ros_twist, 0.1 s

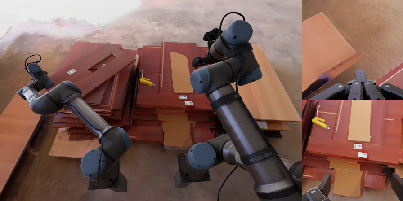R 376 -305 642, 46 0 -89, 2 -100 1, 88. L 809 890 182, 44 43 -79, 70 -72 0, 1. Camera -198 -14 1201, 57 -2 -82, -6 -100 -2

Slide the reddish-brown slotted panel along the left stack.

right_twist: {linear: {x: 0.000, y: 0.000, z: 0.000}, angular: {x: 0.00, y: 0.00, z: 0.00}}
right_gripper: {position: 0.088}
left_twist: {linear: {x: -0.010, y: -0.013, z: 0.000}, angular: {x: 0.00, y: 0.00, z: 0.00}}
left_gripper: {position: 0.000}
